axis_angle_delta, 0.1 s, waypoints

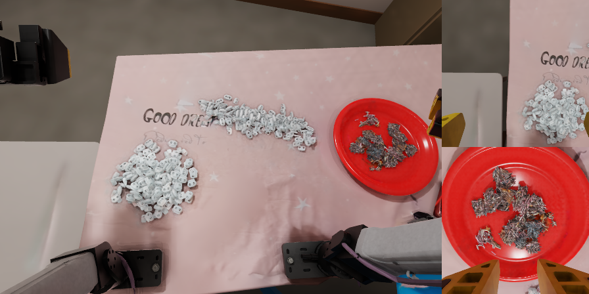R 249 -432 163, -3 -13 -99, -90 43 -3, 29. L 280 272 306, 44 -2 -90, -1 -100 2, 94. Camera 61 25 570, 35 -5 -94, -5 -100 4

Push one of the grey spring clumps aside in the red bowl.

right position: -0.2 -1.0 -0.6; rotation: 0.08 0.17 -0.98 8.5; gripper: 2.9
